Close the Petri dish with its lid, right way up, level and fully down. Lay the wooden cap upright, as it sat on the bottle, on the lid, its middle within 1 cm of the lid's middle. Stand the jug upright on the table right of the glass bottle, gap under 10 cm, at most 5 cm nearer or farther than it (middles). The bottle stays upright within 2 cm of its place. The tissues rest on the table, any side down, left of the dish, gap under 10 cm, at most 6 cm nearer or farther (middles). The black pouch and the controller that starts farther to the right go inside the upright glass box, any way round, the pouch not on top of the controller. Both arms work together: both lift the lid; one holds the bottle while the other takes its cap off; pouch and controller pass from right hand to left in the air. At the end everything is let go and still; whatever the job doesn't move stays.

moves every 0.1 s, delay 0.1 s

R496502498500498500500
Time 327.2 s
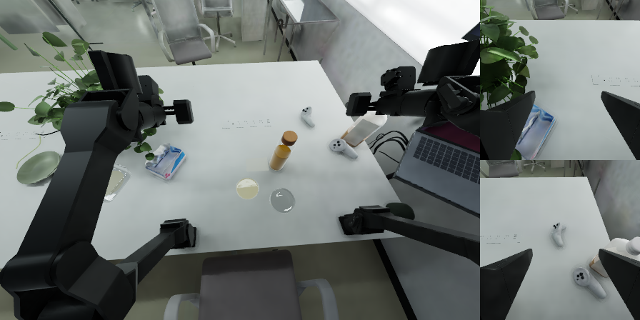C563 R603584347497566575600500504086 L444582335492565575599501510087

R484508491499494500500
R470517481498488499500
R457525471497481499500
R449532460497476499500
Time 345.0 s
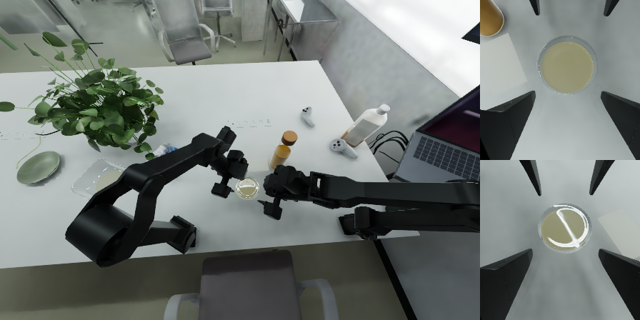C563 R522637288441577523535500594086 L498639296538592489467503406087

R500484499 L503498501503496499500
R500484500 L503498500503496499500
R501484499 L503498500504496499500
R501484499 L502498500503496500500
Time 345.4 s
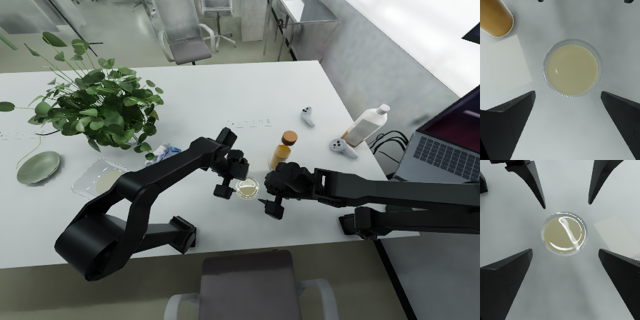C563 R522631288440577523535500594086 L499638297540592496473508404087

R500485500 L502498501503496500500
R501486500 L502497501503496499500
R503486499 L503497500503496498500
R504485498 L503497501503496498500
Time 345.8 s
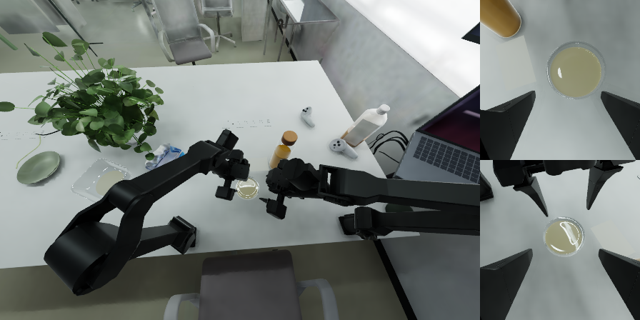C563 R523625288440577523535500594086 L500637297541591502478512403087

R504484498500499501500 L503497501503496498500
R503485498 L503498500503496498500
R503485498 L503497500503496498500
R504485498 L502497500503496498500
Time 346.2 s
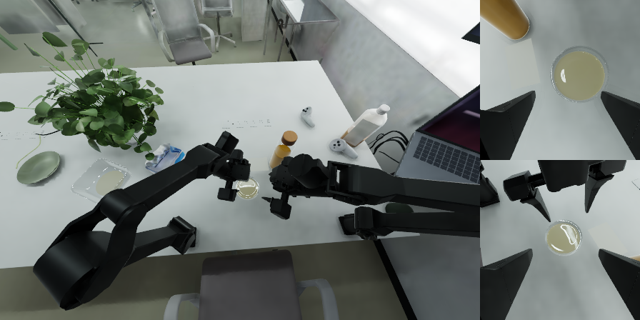C563 R524619287440577522535500594086 L502636297543590508484517403087

R504487499 L502498500502497498500
R504487498 L502497500502497498500
R505486498 L502496500502496498500
R506485497 L503496500502496497500
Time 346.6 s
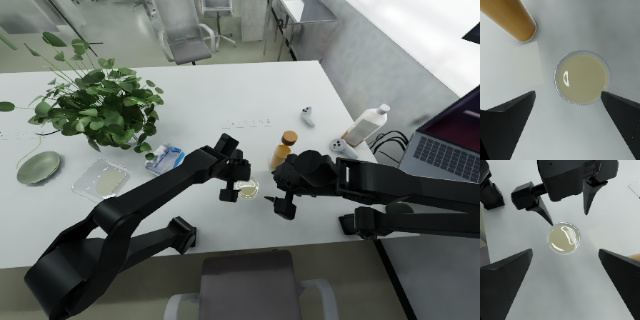C563 R526614286440577522535500594086 L503635297545588514489521403087

R506485497 L503497500502496497500
R507486497 L503497500503497497500
R507486498 L502497500503497498500
R506486498 L502497500502496498500
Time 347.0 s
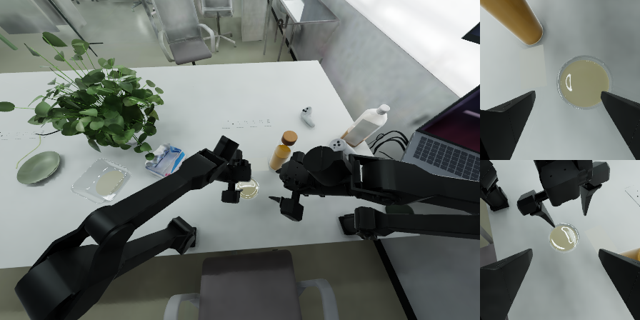C563 R528609285440577522534500594086 L504633297548586519494525403087

R505487498 L502497501502496498500
R507488497 L501498500501497498500
R509489497 L501498500
R509488497500499501500 L501499500501499499500
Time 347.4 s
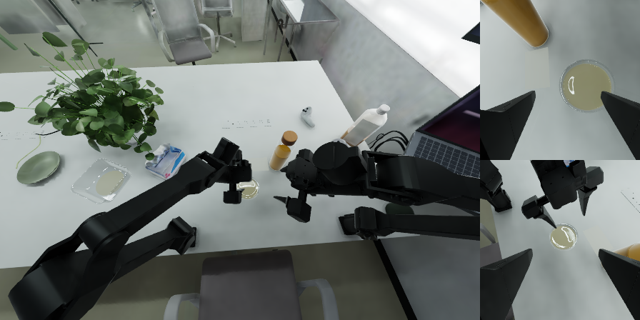C563 R531604284440577522534500594086 L505632298549584523499527404087

R508487497 L501499500
R508487497 L500499499501499499500
R508487496 L500499500
R509487497 L501499500500498499500
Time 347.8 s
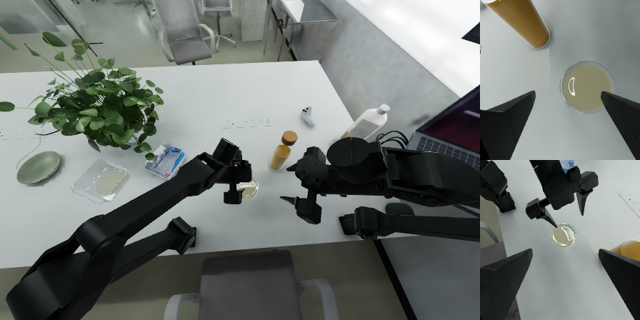C563 R534599283439576522534501594086 L505632297550583525500528404087

R508488497
R508490497
R508491497
R508491498
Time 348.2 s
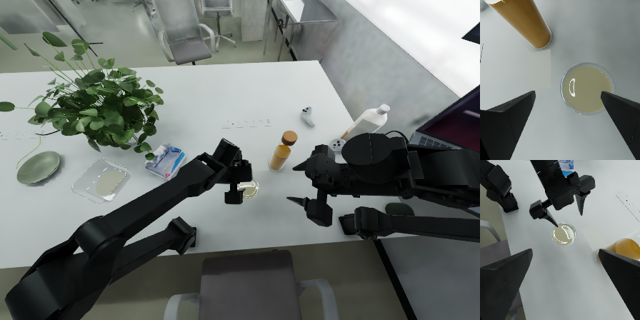C563 R537595281439576521534500594086 L505632298550583525502528404087

R507492497
R507493498
R506494498
R505494498
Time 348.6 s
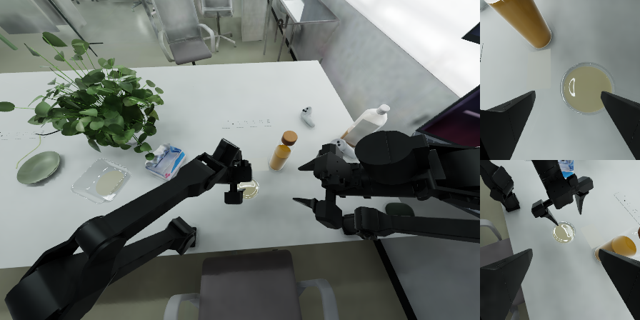C563 R540592280439576521533500594086 L505632297550583525502528404087

R505495498
R504495499
R504496499
R503495498
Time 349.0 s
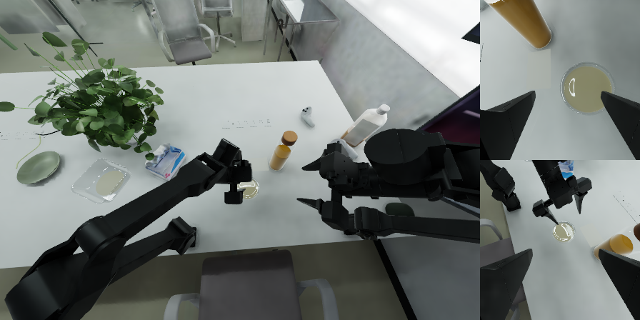C563 R542590280439576521533500594086 L505632297550583525502528404087

R503496499
R503496499
R504497499
R504496499
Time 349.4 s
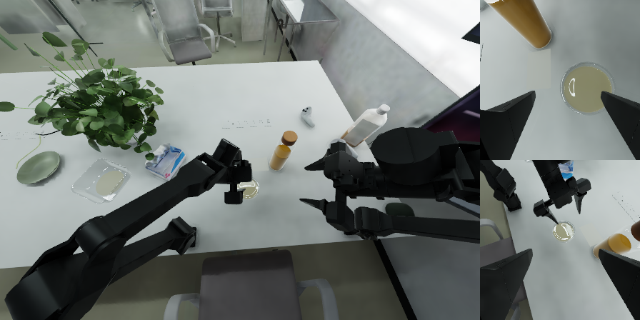C563 R543589279439576521533500594086 L505632297550583525502528404087

R503496499
R503496499
R502497499
R503497499
